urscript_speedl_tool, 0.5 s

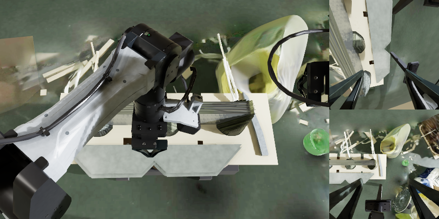R 292 402 232, 0 88 48, 100 -2 3, 98. L -26 557 191, -1 98 -21, 1 -21 -98, 88. Camera 712, 1 91 41, 100 -1 0

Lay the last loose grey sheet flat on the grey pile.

halt
